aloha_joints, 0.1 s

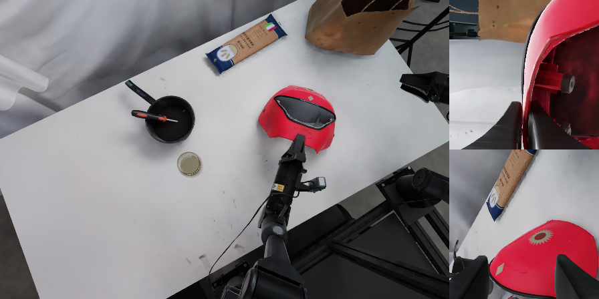R joints -53 68 -36 67 68 -38, 271 -347 237, 78 38 -49, -28 -50 -82, 39. L joints -53 104 -31 0 -63 90, 279 -40 184, 64 -77 -8, -5 6 -100, 4. Camera 233 214 896, 17 -9 -98, -49 -87 0
[-0.927, 1.815, -0.540, -0.006, -1.105, 1.572, 0.04, -0.928, 1.184, -0.631, 1.164, 1.193, -0.669, 0.39]

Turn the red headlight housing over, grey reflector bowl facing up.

[-0.928, 1.823, -0.528, 0.011, -1.113, 1.575, 0.00, -0.928, 1.184, -0.631, 1.164, 1.193, -0.669, 0.40]
